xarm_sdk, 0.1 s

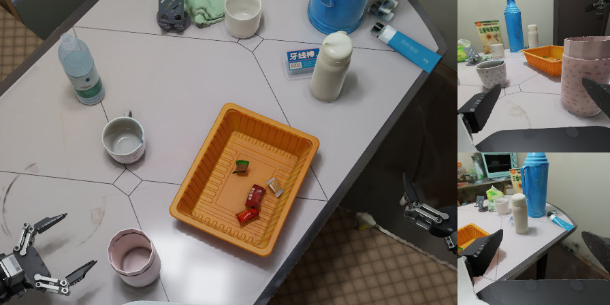R 423 -330 228, 93 26 -26, 27 -96 0, 100. L 296 255 83, 65 -76 -8, -76 -65 1, 100. Camera 46 -29 1132, 38 3 -92, 9 -100 0
right.set_servo_cartesian([422.9, -330.1, 227.6, 179.4, -74.7, 16.0])
right.set_gripper_position(850)
left.set_servo_cartesian([296.4, 255.5, 83.4, 174.1, -85.2, -43.4])
left.set_gripper_position(848)

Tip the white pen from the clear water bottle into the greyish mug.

left.set_servo_cartesian([356.1, 281.3, 90.8, 176.4, -86.6, -36.8])
left.set_gripper_position(850)
